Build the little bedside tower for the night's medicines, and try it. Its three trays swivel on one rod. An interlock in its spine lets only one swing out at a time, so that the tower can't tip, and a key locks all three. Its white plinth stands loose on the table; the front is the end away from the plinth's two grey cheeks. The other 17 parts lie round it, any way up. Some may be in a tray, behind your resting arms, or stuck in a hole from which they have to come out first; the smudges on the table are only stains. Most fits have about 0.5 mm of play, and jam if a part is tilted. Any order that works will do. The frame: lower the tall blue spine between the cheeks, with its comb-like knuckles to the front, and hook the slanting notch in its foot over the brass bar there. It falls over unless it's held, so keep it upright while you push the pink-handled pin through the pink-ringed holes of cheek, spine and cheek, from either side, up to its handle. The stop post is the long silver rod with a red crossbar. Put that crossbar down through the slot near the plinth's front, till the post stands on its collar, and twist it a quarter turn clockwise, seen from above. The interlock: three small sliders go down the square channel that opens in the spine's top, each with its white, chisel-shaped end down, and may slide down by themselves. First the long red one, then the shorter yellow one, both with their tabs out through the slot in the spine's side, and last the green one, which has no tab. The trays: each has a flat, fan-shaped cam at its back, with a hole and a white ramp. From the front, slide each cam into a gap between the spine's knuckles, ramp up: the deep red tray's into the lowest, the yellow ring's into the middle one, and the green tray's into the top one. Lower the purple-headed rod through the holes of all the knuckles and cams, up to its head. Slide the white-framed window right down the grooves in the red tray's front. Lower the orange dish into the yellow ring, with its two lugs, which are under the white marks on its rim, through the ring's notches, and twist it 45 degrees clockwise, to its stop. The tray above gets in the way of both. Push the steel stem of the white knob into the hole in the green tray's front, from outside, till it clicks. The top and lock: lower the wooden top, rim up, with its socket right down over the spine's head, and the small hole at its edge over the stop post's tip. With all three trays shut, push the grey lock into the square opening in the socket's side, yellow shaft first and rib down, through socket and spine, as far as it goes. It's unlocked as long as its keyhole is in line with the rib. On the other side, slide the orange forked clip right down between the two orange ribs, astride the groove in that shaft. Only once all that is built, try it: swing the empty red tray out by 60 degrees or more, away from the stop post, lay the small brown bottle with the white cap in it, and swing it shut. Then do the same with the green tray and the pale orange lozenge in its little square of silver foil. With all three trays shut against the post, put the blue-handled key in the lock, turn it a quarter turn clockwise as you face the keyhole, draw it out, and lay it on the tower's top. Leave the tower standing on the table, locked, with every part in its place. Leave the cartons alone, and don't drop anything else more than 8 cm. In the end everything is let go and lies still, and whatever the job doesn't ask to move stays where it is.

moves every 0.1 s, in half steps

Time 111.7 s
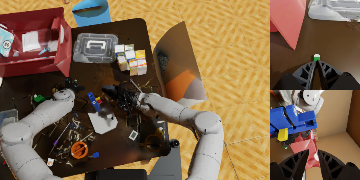C568 R456752355406499533508403521019e567707292 L406799383496570571600500505011e389699280

L502492499
L502482499
L498472499
L498468501
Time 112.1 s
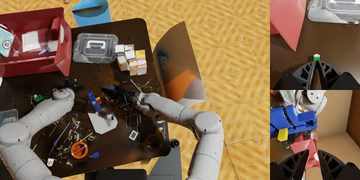C568 R456752355406499533508403521019e567707292 L407796383496571570600500505011e388697279

L498468501
L499466502
L498466501
L499466504
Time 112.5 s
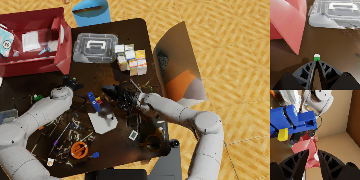C568 R456752355406499533508403521019e567707292 L407790383496571570600500505011e385694278

L499468504
L499472502
L499484502
L499494502
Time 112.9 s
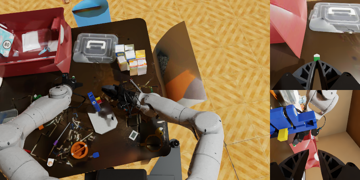C568 R456752355406499533508403521019e567707292 L407786383496571571600500505011e384691277

hold
hold
L507490504502504499490e498496499
L535468514504516499490e498486501
L570438524510534501490e497474503
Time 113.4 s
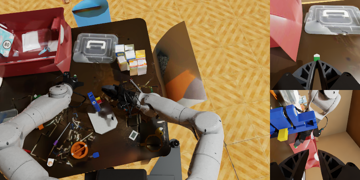C568 R456752355406499533508403521019e567707292 L412781385503569572600500496011e384689277

L604406530513550504490e496460505
L622386518514560508490e497448503
L634370503516568511490e498438501
L633370478514574516490e497432497
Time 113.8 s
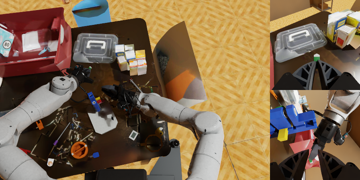C568 R456752355406499533508403521019e567707292 L438760386532564569587509451011e383679277

L622374451512576524490e496428491
L599386430510574530490e494424484
L570402416509568536490e496424478
L536420408506560543490e496428472
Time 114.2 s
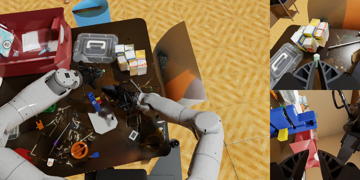C568 R456752355406499533508403521019e567707292 L456741369548572550546528416011e383665274

L511432412503554547490e495434467
L488442420504544545490e495440465
L470452429504534543490e496448463
L461458439503526540490e496456463
